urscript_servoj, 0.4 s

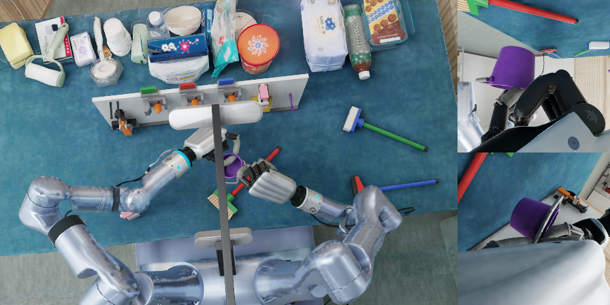R joints 32 -109 -8 -50 -121 107 -46, 288 -69 163, 58 62 -52, -11 70 70, 4, tips -6 97 108, -23 111 141, -32 79 99, -43 85 79, -59 88 69. L joints -54 -83 -19 -108 47 38 15, 324 -48 153, -42 -82 -38, 89 -45 -2, 3, tips 11 98 109, 34 111 139, 27 81 76, 46 85 70, 60 86 57. Camera -5 -4 1591, 23 -2 -97, -8 -100 0
servoj([0.5590, -1.9011, -0.1463, -0.8713, -2.1051, 1.8673, -0.7994]) # right
rq_move(245) # right
set_thumb([-0.006, 0.097, 0.108]) # right
set_index([-0.023, 0.111, 0.141]) # right
set_middle([-0.032, 0.079, 0.099]) # right
set_ring([-0.043, 0.085, 0.079]) # right
set_little([-0.059, 0.088, 0.069]) # right
servoj([-0.9477, -1.4534, -0.3238, -1.8828, 0.8135, 0.6618, 0.2651]) # left
rq_move(249) # left
set_thumb([0.011, 0.098, 0.109]) # left
set_index([0.034, 0.111, 0.139]) # left
set_middle([0.027, 0.081, 0.076]) # left
set_ring([0.046, 0.085, 0.070]) # left
set_little([0.060, 0.086, 0.057]) # left

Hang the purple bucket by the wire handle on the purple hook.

servoj([0.6049, -1.6061, -0.1691, -1.5237, -1.9443, 1.5417, -0.9130]) # right
rq_move(255) # right
servoj([-0.9479, -1.4533, -0.3238, -1.8831, 0.8136, 0.6631, 0.2641]) # left
rq_move(255) # left
set_thumb([0.011, 0.098, 0.110]) # left
